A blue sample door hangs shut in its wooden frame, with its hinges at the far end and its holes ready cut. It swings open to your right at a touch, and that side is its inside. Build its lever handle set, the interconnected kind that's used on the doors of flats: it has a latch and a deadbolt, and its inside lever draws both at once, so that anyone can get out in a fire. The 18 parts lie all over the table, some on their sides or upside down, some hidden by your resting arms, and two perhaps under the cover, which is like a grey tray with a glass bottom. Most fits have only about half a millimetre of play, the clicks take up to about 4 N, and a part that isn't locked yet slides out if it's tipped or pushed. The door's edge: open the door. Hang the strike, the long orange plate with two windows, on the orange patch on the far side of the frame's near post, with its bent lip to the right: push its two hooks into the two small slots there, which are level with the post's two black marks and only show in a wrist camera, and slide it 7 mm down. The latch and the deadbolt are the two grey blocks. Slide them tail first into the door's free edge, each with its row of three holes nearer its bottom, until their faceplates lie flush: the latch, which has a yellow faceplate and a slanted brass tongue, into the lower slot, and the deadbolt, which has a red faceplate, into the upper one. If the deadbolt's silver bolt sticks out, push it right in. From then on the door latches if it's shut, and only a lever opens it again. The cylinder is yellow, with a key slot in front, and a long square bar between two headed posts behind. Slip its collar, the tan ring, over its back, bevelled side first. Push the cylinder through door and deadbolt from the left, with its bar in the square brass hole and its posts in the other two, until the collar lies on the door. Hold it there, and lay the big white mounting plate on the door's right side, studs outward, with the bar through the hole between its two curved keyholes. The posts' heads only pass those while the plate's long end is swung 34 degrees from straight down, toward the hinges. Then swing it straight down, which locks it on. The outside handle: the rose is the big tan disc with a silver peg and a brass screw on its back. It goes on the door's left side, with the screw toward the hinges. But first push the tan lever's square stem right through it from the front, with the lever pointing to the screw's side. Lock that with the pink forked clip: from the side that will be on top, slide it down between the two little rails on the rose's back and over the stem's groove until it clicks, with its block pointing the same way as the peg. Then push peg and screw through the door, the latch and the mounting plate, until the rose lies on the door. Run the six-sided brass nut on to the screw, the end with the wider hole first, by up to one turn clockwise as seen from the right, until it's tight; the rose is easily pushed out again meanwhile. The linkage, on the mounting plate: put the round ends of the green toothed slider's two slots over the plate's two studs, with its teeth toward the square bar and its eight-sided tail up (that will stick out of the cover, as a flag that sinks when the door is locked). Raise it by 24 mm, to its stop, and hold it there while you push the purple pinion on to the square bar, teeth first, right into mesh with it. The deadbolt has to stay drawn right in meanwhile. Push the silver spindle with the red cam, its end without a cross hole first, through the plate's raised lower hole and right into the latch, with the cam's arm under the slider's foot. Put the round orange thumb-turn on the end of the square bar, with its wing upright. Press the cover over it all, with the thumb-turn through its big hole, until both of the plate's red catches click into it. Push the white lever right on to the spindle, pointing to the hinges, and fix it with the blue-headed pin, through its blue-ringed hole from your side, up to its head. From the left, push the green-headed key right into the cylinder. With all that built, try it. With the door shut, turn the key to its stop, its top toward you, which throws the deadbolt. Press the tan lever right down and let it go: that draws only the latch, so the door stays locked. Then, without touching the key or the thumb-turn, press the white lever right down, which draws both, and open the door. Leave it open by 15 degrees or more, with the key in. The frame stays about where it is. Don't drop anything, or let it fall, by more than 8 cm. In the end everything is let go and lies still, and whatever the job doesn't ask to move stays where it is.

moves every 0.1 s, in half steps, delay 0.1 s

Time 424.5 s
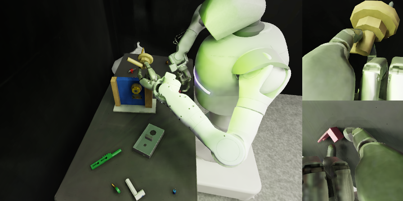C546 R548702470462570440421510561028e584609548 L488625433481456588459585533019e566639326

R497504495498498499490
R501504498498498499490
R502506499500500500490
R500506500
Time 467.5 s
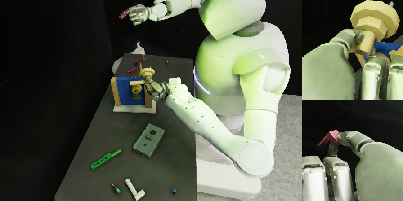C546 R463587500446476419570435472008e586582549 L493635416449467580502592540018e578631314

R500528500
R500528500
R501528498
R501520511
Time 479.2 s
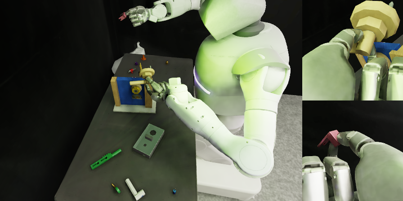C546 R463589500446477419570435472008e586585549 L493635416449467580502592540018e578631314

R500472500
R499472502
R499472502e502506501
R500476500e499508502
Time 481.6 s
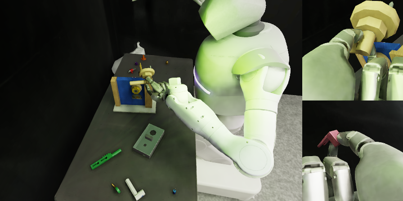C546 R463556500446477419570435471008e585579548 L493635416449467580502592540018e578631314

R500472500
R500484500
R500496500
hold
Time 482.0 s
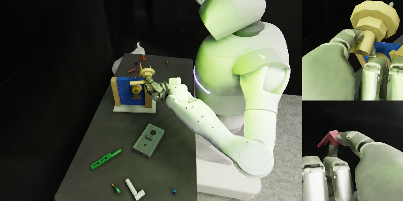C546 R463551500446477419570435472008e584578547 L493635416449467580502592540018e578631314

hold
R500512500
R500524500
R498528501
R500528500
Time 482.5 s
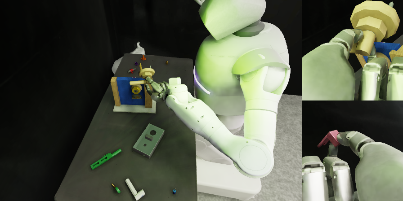C546 R463554500446477419570435472008e584579547 L493635416449467580502592540018e578631314

R500528500
R499528502
R500530500
R500530500
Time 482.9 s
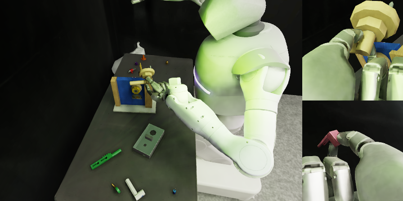C546 R463560500446477419570435472008e585580548 L493635416449467580502592540018e578631314

R500520500
R500518500
R500524500
R499530502
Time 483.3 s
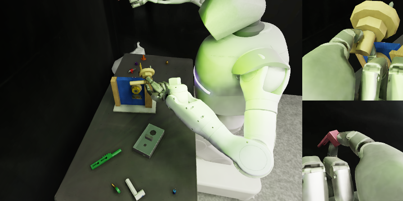C546 R463565500446476419570435472008e586582548 L493635416449467580502592540018e578631314

R499530502
R500530500
R500524500
R500524500
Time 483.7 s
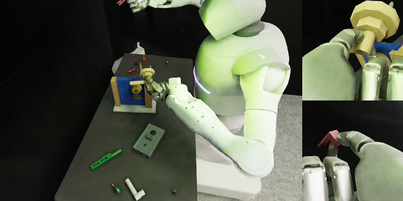C546 R462570500446477419570435472008e586583549 L493635416449467580502592540018e578631314

R500526500
R500528500
R500530500
R500530500
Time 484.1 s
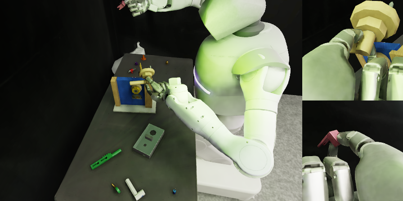C546 R462575500446477419570435472008e586584549 L493635416449467580502592540018e578631314

R500524500
R500524500
R502526501
R502528501
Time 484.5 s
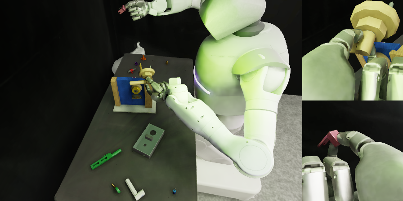C546 R462580500446476419570435472008e586585549 L493635416449467580502592540018e578631314

R500530500
R500530500e498516501
R500524500e499514502
R499526502
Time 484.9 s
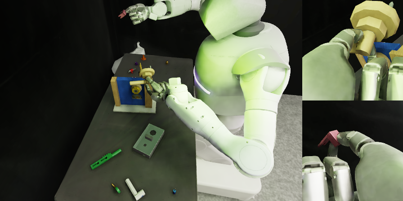C546 R463586500446476419570435472008e586587549 L493635416449467580502592540018e578631314

R500526500
R500530500
R500528500
R500528500
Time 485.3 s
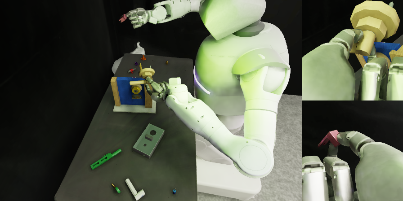C546 R463592501446476419570435472008e586588549 L493635416449467580502592540018e578631314

R501524498
R501504498
R500484500
R500474500
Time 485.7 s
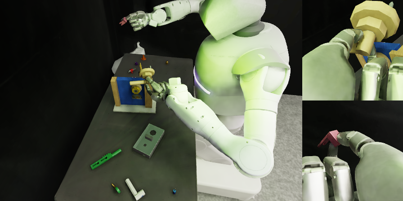C546 R463595500446477419570435472008e585589549 L493635416449467580502592540018e578631314

R500472500
R500470500
R499470502
R499472502
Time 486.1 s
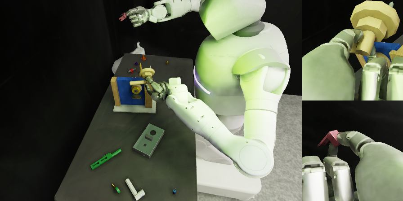C546 R463589500446477419570435472008e586588549 L493635416449467580502592540018e578631314

R500478500
R500478500
R500474500
R499470502
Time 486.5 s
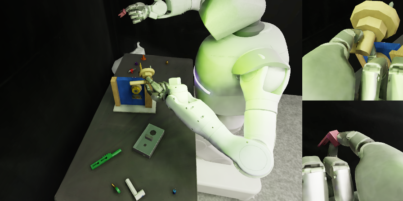C546 R463584500446477419570435472008e586587549 L493635416449467580502592540018e578631314

R499470502
R500472500
R500482500
R500482500
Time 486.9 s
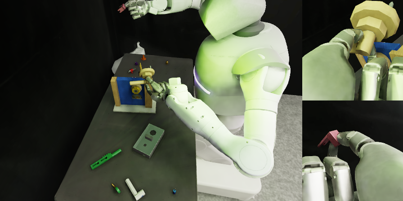C546 R463578500446477419570435472008e586586549 L493635416449467580502592540018e578631314

R500474500
R500472500
R500484500e498508501
R500496500e498510501
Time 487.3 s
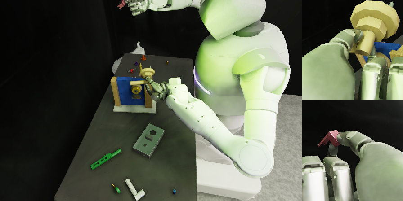C546 R463573500446477419570435472008e586585549 L493635416449467580502592540018e578631314

R498506501
hold
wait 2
R500512500
R500524500
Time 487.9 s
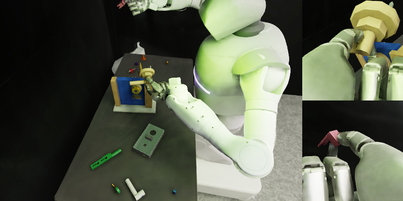C546 R463574500446477419570435472008e586587549 L493635416449467580502592540018e578631314

R500530500
R502518501
R502518501
R500524500
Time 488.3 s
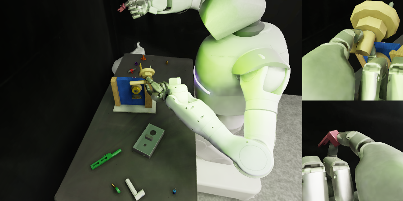C546 R462578500446477419570435472008e586587549 L493635416449467580502592540018e578631314

R500530500
R500530500
R500530500
R500524500
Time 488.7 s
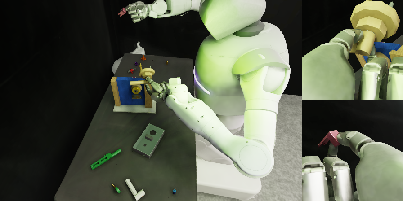C546 R462584500446477419570435472008e586588550 L493635416449467580502592540018e578631314

R500524500
R502526501
R502528501
R500528500
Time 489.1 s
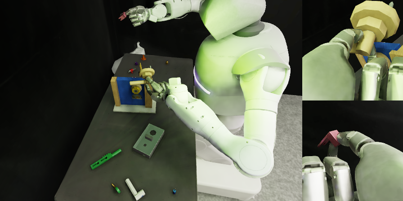C546 R462589500446477419570435472008e586589550 L493635416449467580502592540018e578631314

R500530500
R500528500
R501518511
R505508522
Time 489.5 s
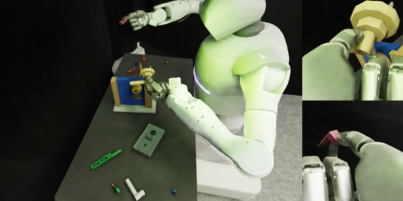C546 R463595501446476419570435472008e586590550 L493635416449467580502592540018e578631314

R505506526
R504496524
R503484519
R503478519
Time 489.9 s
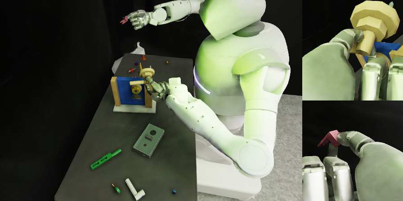C546 R463595506446477419570435472007e588591550 L493635416449467580502592540018e578631314

R503478519
R503478519
R504478518
R504478518
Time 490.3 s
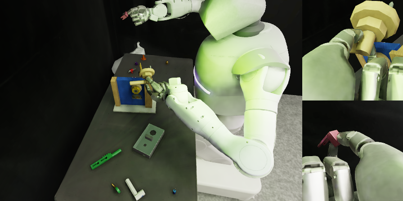C546 R464591510446477419570435472007e590591550 L493635416449467580502592540018e578631314

R503478519
R503478519
R503478519
R503478519
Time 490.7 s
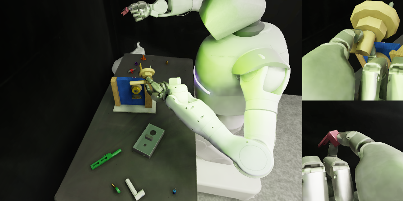C546 R465587514446477419570435472007e591590551 L493635416449467580502592540018e578631314

R504480518
R504480518
R503478519
R503478519
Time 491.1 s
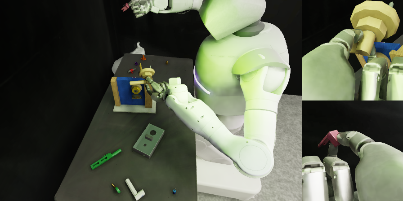C546 R465582517446477419570435472007e592590551 L493635416449467580502592540018e578631314

R503478519
R503478519
R502482515
R502482515
